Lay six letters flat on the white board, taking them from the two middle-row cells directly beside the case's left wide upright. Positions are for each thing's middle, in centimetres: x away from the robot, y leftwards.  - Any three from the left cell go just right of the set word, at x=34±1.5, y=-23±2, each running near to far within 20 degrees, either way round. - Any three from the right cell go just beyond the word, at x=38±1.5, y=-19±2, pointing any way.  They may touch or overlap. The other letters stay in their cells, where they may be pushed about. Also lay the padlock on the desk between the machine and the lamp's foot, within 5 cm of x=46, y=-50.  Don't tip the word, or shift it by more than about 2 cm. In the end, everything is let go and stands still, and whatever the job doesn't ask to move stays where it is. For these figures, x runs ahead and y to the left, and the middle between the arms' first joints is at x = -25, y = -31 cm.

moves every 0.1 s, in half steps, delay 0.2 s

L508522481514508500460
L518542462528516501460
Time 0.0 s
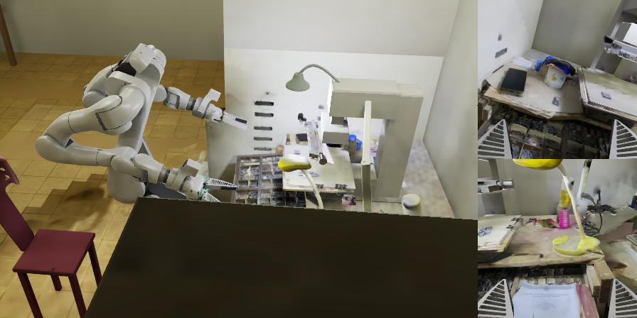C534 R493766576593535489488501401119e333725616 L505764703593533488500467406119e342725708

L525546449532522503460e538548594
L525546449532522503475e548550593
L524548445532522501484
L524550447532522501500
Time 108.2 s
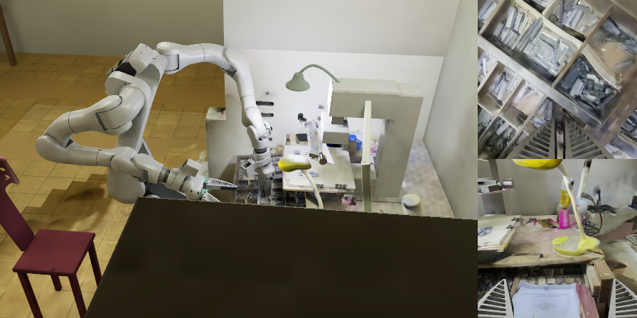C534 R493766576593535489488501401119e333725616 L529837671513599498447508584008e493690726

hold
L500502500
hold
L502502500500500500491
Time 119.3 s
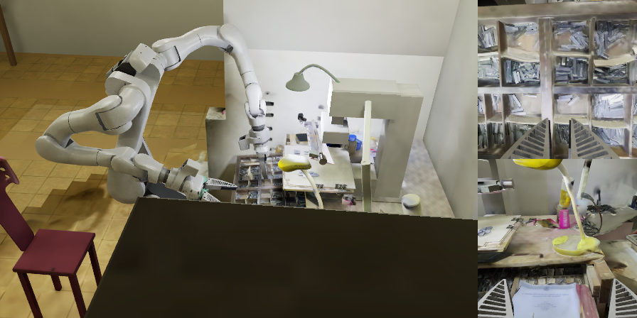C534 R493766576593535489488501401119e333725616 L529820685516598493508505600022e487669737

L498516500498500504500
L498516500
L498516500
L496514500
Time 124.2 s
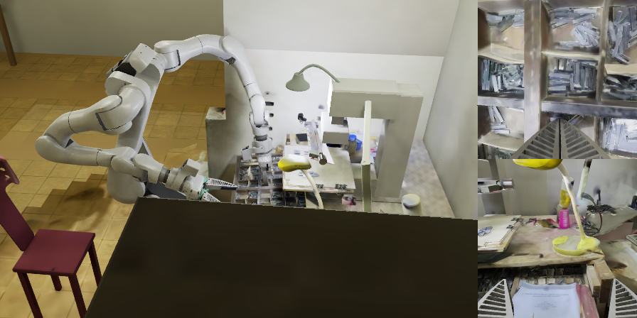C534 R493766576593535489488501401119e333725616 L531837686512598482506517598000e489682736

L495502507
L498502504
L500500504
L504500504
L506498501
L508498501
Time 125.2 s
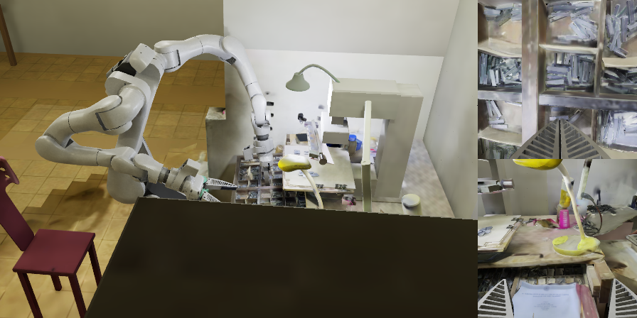C534 R493766576593535489488501401119e333725616 L533837686513598482506517598000e489682735

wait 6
L498502498
L496502498
L496502498
L494502499
L494502499
L494502501
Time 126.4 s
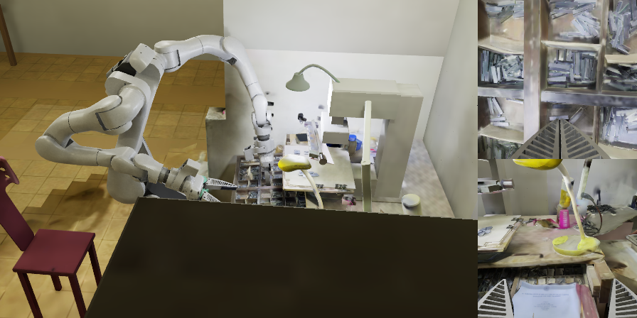C534 R493766576593535489488501401119e333725616 L533837685513598482506517598000e489682735

L496500502
hold
L498500502
L498498502
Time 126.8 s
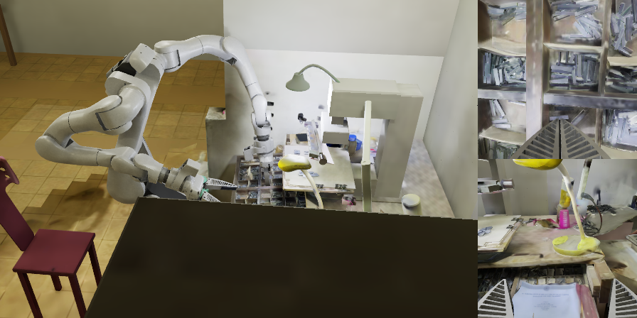C534 R493766576593535489488501401119e333725616 L532837685512598482506517598000e489682735

L498496502
L500490502
L500486502
L498474504
L494466505
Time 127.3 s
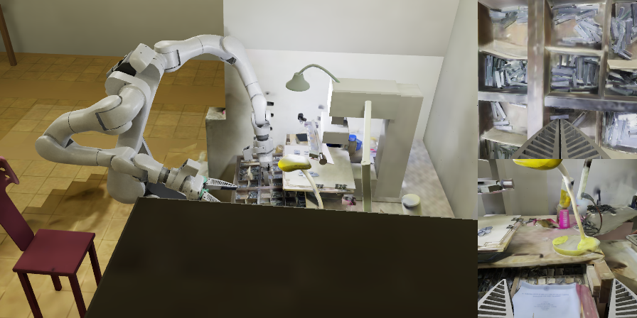C534 R493766576593535489488501401119e333725616 L532836685512598482506517598000e489681735

L496460504504500498500
L496458504508500497500
L500468502512508497523
L502480502516518496523
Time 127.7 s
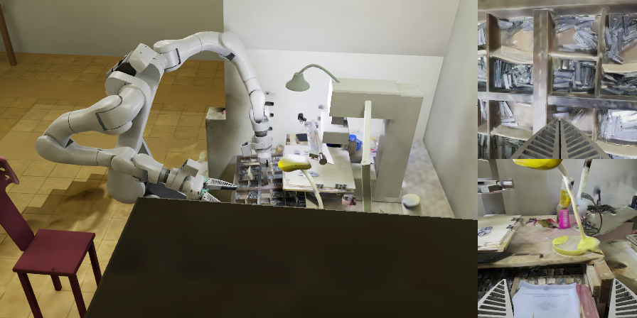C534 R493766576593535489488501401119e333725616 L530830685512598484506515599000e488677737

L498486502518524496516
L496486502516524496500
L496486504516524498500
L496486504516524498500
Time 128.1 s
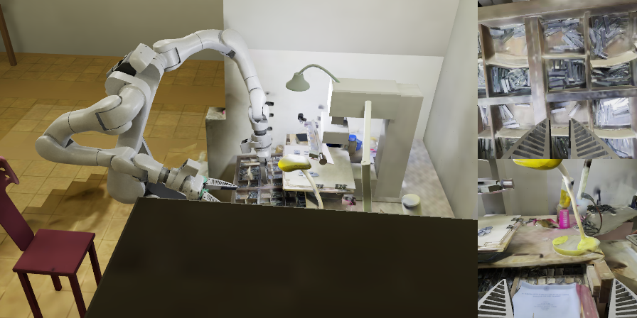C534 R493766576593535489488501401119e333725616 L529826686513599493517505598021e489673733

L502490504516556496500e507488473
L504494504516586496500e507486469
L498498502514596500500
L498496504514596500500
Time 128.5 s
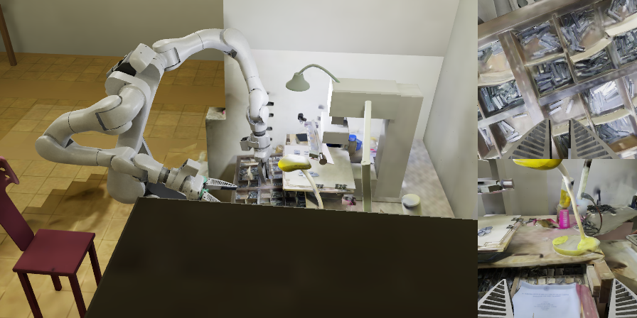C534 R493766576593535489488501401119e333725616 L529825685514599499548494587021e491671727

L500494504516596498500
L498494500516596498500
L500500498510568499500
L503504494504540498500e501496490
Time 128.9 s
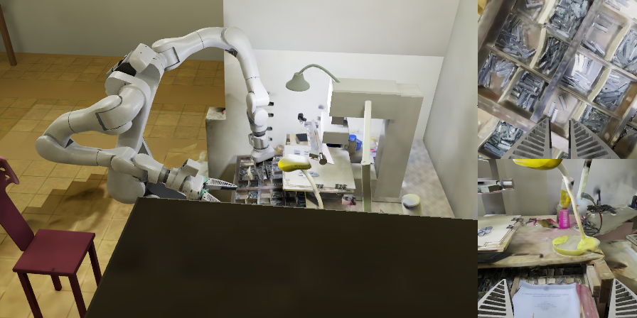C534 R493766576593535489488501401119e333725616 L528825685514599499593487534021e492667720

L504504496502526498500
L498502500500512500500
hold
hold
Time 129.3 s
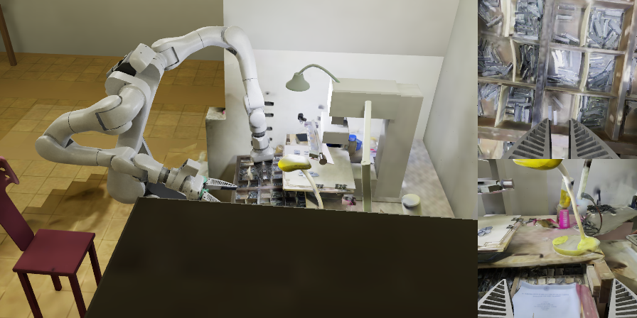C534 R493766576593535489488501401119e333725616 L528826685515599499599485505021e492665717

hold
hold
hold
hold
hold
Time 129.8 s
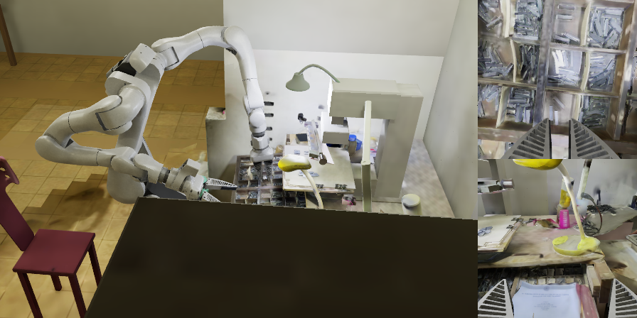C534 R493766576593535489488501401119e333725616 L528826685515599498599485504021e492665717

L500500502498486500500
L500500504496472500500
L503502506498466500500
L501504510498464500500
L501504510496466500500
L499504510496466500500
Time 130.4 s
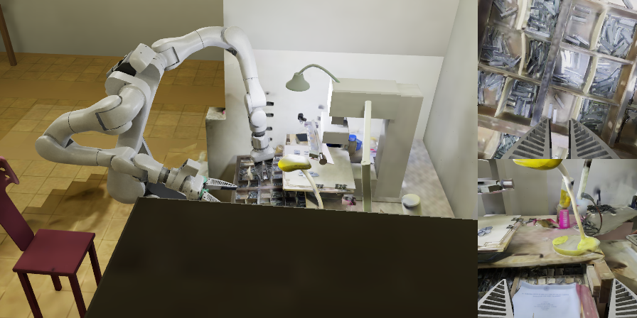C534 R493766576593535489488501401119e333725616 L528825685515599499596485523021e492666719

L499502510498464500500
L499504510498466500500
L501504510496466500500
L499504508496466500500
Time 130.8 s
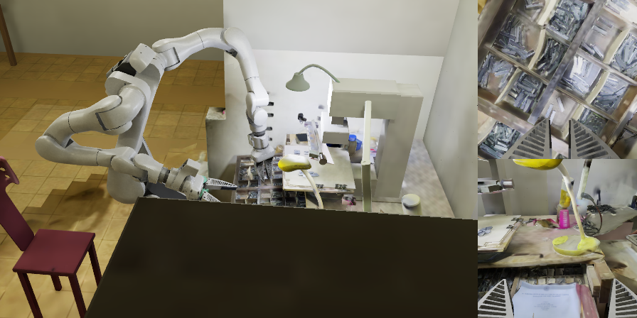C534 R493766576593535489488501401119e333725616 L529825686516599500587486547021e491669723

L501502506496466498500
L501502506496466500500
L502512502496480500488
L504522500498494498488
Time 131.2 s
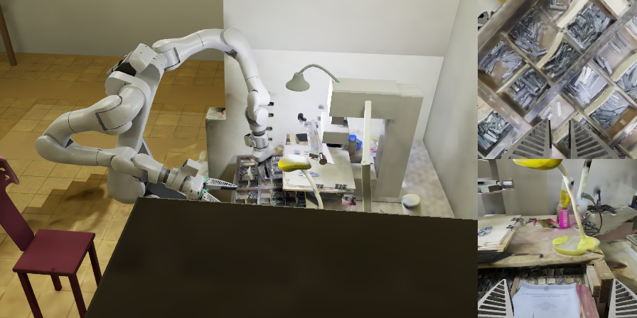C534 R493766576593535489488501401119e333725616 L529825688516599501573488567021e491671726

L504528500500498498494
L506530501e506528497
L504528500e506528497
L498526502
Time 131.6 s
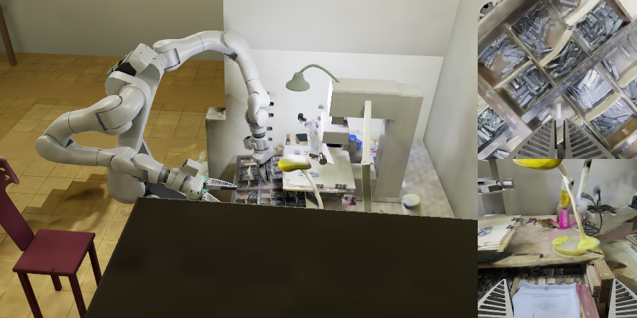C534 R493766576593535489488501401119e333725616 L530829688517599500569488571008e491674727

L496520502
L498516498
L500514496
L500512496
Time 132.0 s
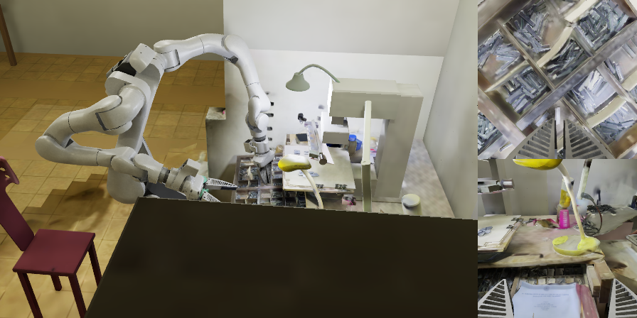C534 R493766576593535489488501401119e333725616 L531833689517599501569488572008e492677727

L500512496
L500512498
L500510498
L500508496
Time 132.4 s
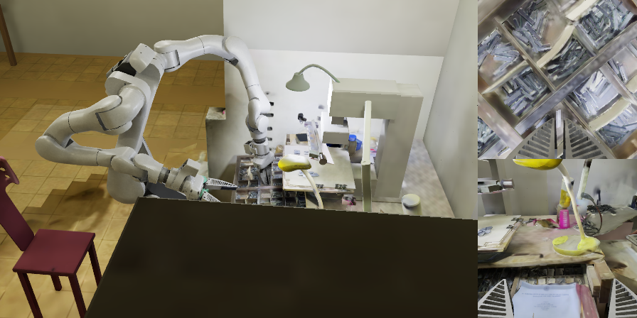C534 R493766576593535489488501401119e333725616 L531835689517599501569488572008e492679726

L500504496
L500502496
hold
hold
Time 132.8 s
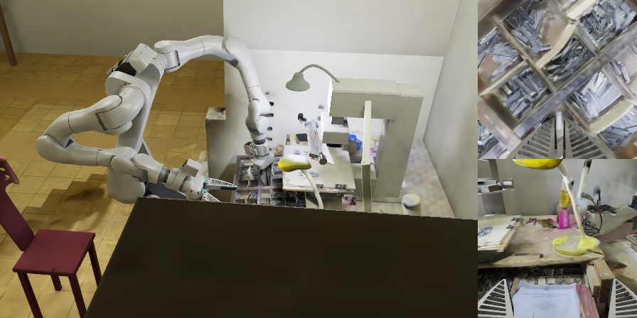C534 R493766576593535489488501401119e333725616 L531836689516599501569488572008e493680725

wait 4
L498502502
L498504502
L500506502
L500506502
L500504500
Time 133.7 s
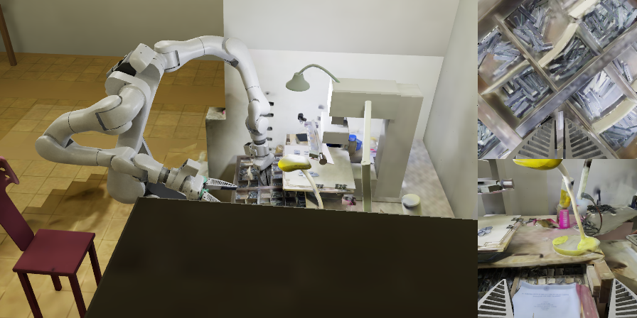C534 R493766576593535489488501401119e333725616 L531837688516599501569488572008e493680725

hold
L500502500498500502500
L500504500
L500504502498500502500
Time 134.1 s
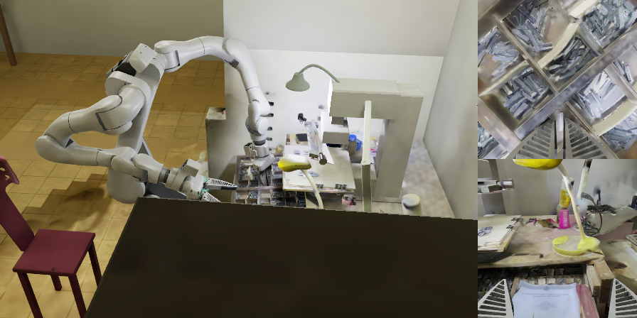C534 R493766576593535489488501401119e333725616 L531837688516599501569488572008e493681725

L498502502
hold
hold
hold
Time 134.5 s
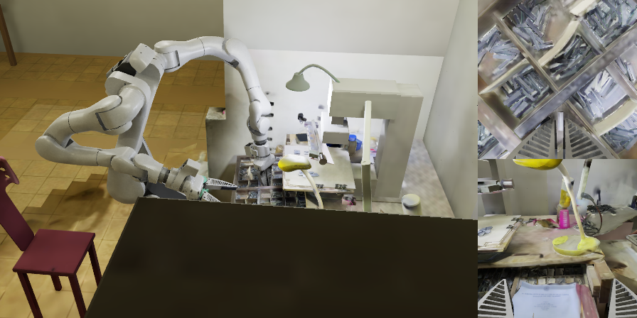C534 R493766576593535489488501401119e333725616 L531837688515599499569490572008e493681725

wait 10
L498502502498502502491
L498502502498502502491
L498502504
L498500504
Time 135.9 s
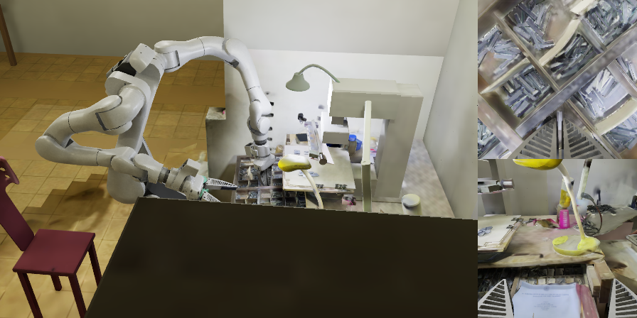C534 R493766576593535489488501401119e333725616 L531838688515599498569491571004e493681725

L498494504
L496488504
L494472505
L495458507
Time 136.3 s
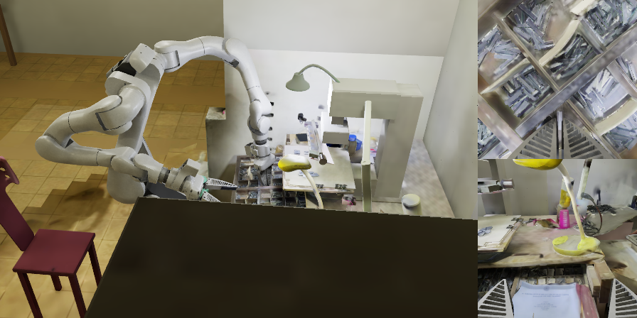C534 R493766576593535489488501401119e333725616 L530837688514599498570491571004e492680726

L495442507504498500496
L493432507506498499496
L494426505510500499496
L496424502512500499496
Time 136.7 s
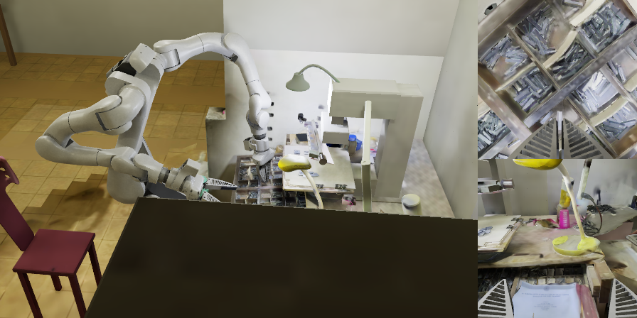C534 R493766576593535489488501401119e333725616 L529829688514599500569491572004e491674728

L500454500508500499496
L504482500
L502496500
L502496502
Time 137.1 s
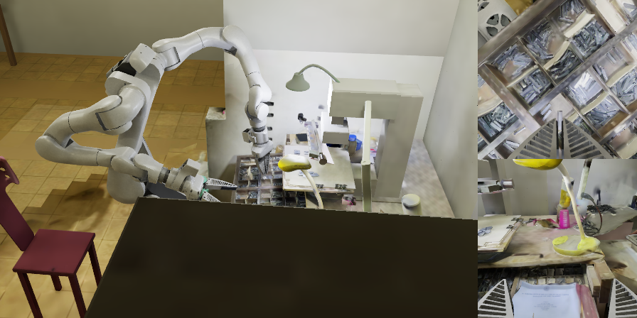C534 R493766576593535489488501401119e333725616 L527818689514599505568486572004e490667727

L502496502e499502508
L500496502
L497502506
L499502506
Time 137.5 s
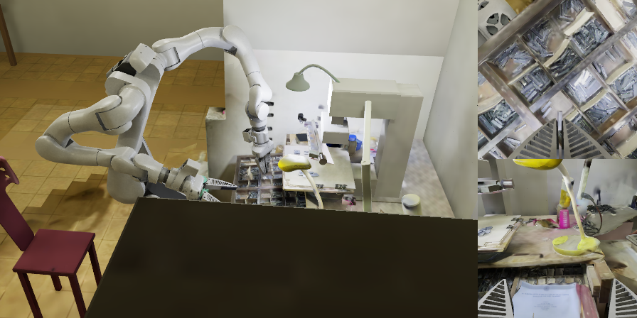C534 R493766576593535489488501401119e333725616 L528817688514599505568486572004e490667728

L498500504
L498500504
L498500504
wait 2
L492468485491490491496
L488434463482478484496
L497402452480470484496
L507388453482470486496
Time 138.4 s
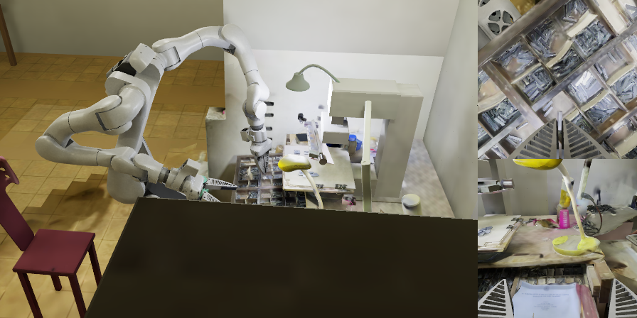C534 R493766576593535489488501401119e333725616 L526814687517598503564486575004e488666732

L515380456486472485496
L516380460489472487496e463464534
L520380460489472489496e469466528
L516386464489470491496
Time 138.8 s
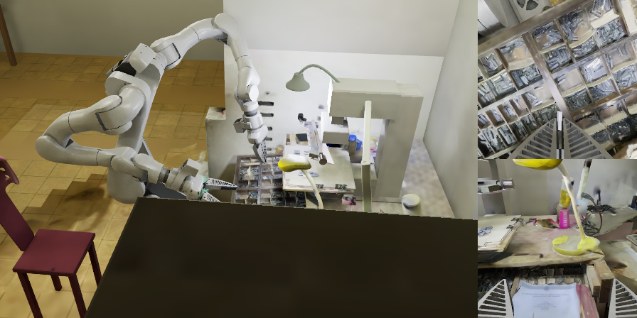C534 R493766576593535489488501401119e333725616 L526792678526596497546490588004e481657741

L532390458489470489496
L545394453491472487496
L558430456493480489496
L566464461495486492496
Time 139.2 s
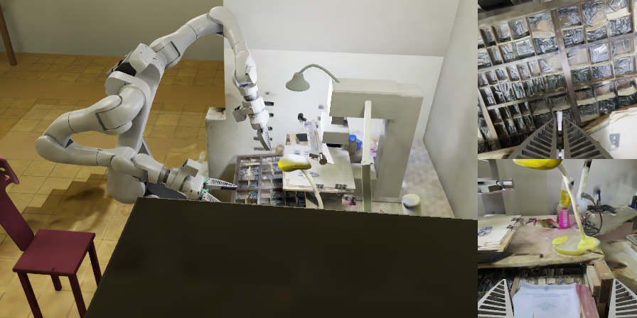C534 R493766576593535489488501401119e333725616 L531770670533594496526495597004e476650743

L563480465495486494496
L540492476496492498496e510482463
L540504478498494498496e512488461
L561500473498494496496
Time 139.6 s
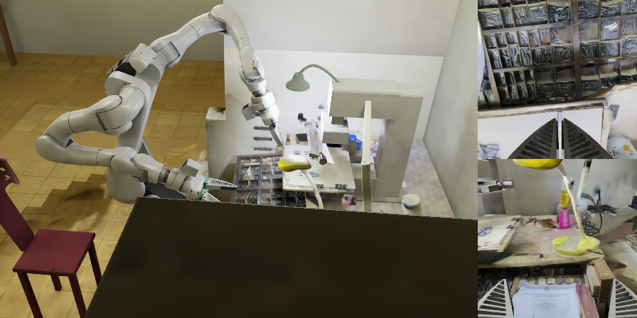C534 R493766576593535489488501401119e333725616 L542762663538592496515498599004e478647736

L567506467496494496496
L538510480
L527526487
L529536489500498500496
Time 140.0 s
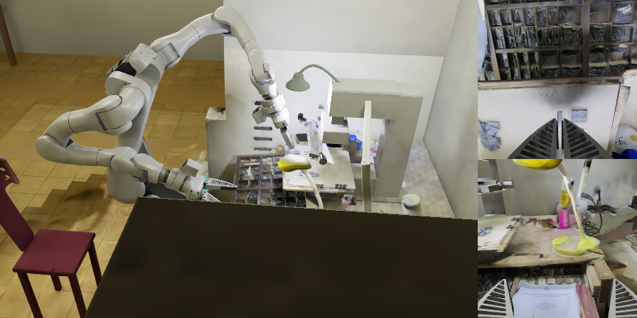C534 R493766576593535489488501401119e333725616 L554762658540591496511500599004e482647728

L519532494
L510522497
L506516499
L504514502
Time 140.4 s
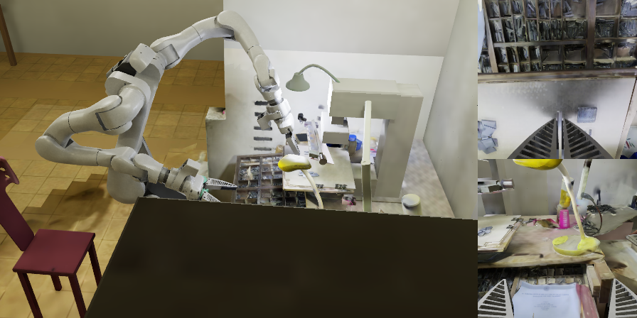C534 R493766576593535489488501401119e333725616 L558767656540591496510500600004e485650724

L502510502
L500506502500500500514
L500504500
hold
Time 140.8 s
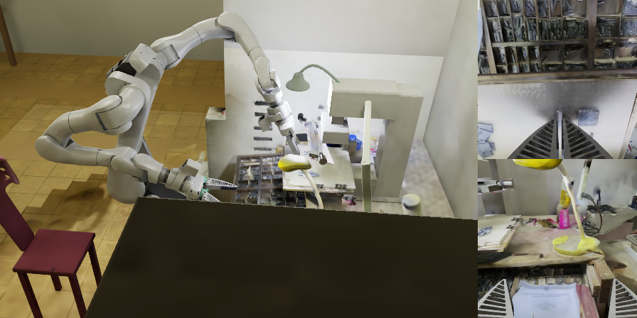C534 R493766576593535489488501401119e333725616 L559769656540592496510500599005e485651723

L500504502500500500494
L500502502
Le497492492
L498494500e495488494
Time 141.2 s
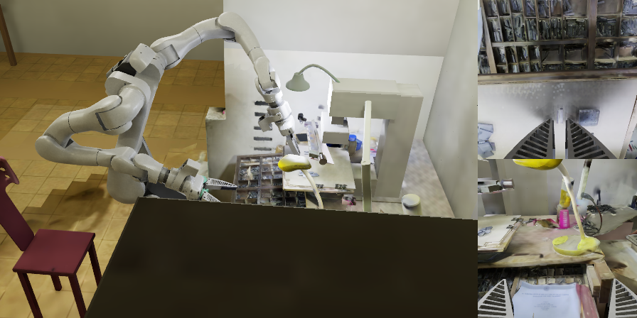C534 R493766576593535489488501401119e333725616 L559769656540591496510500599011e485651723

L500480498
L494464499500500498514
L486452500500500500514
L492466499500500500508
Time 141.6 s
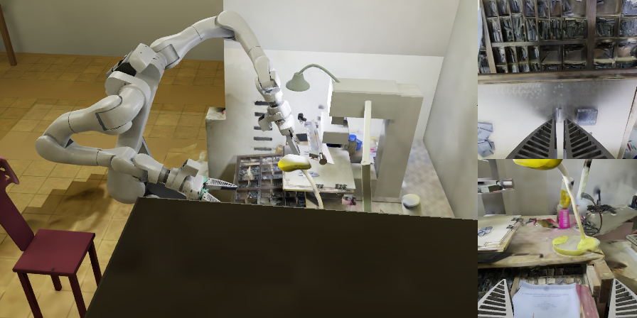C534 R493766576593535489488501401119e333725616 L558768656540592496510500600012e485649723

L498486500
L498496500
hold
hold
